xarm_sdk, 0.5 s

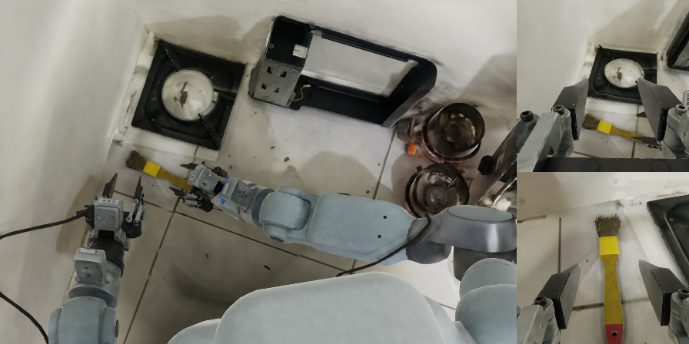R 381 169 77, 45 68 -58, 83 -55 0, 51. L 348 239 292, 84 -22 -50, -25 -97 0, 42. Camera 106 40 1459, 19 -3 -98, -15 -99 0
right.set_servo_cartesian([380.6, 168.8, 77.4, -179.9, -54.3, 56.2])
right.set_gripper_position(431)
left.set_servo_cartesian([347.6, 239.2, 292.2, -179.8, -59.7, -14.7])
left.set_gripper_position(355)

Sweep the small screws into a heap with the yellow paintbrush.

right.set_servo_cartesian([380.2, 172.0, 49.1, -180.1, -54.1, 56.5])
right.set_gripper_position(419)
left.set_servo_cartesian([347.5, 239.3, 292.0, -179.8, -59.7, -14.7])
